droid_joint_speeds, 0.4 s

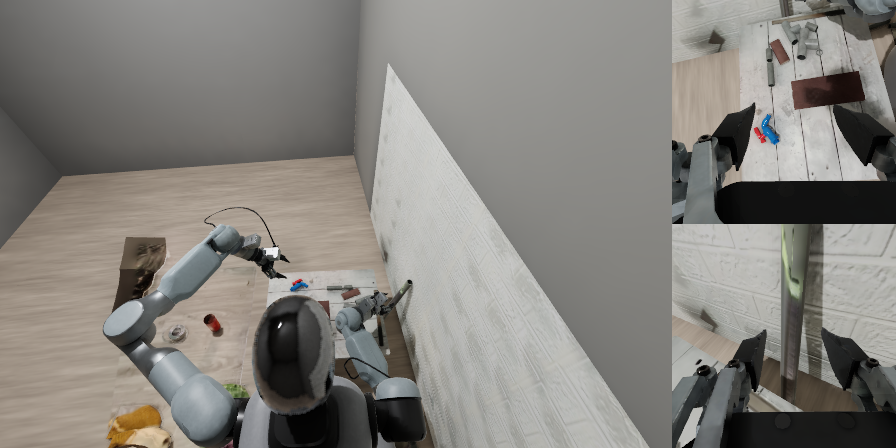R joints -52 81 6 93 38 -3 81, 516 -335 330, 53 -72 -45, -83 -54 -11, 49. L joints -33 -37 58 -85 -38 19 68, 539 121 567, 8 -60 -79, -99 8 -15, 69. Camera -123 -64 1553, 68 -2 -74, -4 -100 -1

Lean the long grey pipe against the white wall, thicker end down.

done
